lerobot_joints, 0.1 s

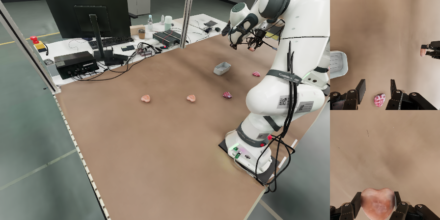R joints 1 14 0 -134 29 146 14, 510 -479 72, 0 26 -96, -62 -76 -21, 59. L joints -33 28 -16 -102 -44 152 -9, 482 -68 210, 1 -64 -77, 1 -77 64, 46. Camera -2 1097 673, 48 -46 -75, -63 -78 8
{"right_j1.pos": 0.8, "right_j2.pos": 14.0, "right_j3.pos": 0.1, "right_j4.pos": -134.2, "right_j5.pos": 28.9, "right_j6.pos": 146.1, "right_j7.pos": 13.9, "right_grip.pos": 68, "left_j1.pos": -32.7, "left_j2.pos": 27.9, "left_j3.pos": -16.3, "left_j4.pos": -102.3, "left_j5.pos": -44.1, "left_j6.pos": 151.8, "left_j7.pos": -9.4, "left_grip.pos": 52}

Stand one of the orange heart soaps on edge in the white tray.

{"right_j1.pos": 1.7, "right_j2.pos": 12.7, "right_j3.pos": 1.6, "right_j4.pos": -135.1, "right_j5.pos": 33.3, "right_j6.pos": 145.5, "right_j7.pos": 17.9, "right_grip.pos": 22, "left_j1.pos": -33.2, "left_j2.pos": 29.6, "left_j3.pos": -16.9, "left_j4.pos": -101.1, "left_j5.pos": -44.4, "left_j6.pos": 153.2, "left_j7.pos": -9.2, "left_grip.pos": 53}
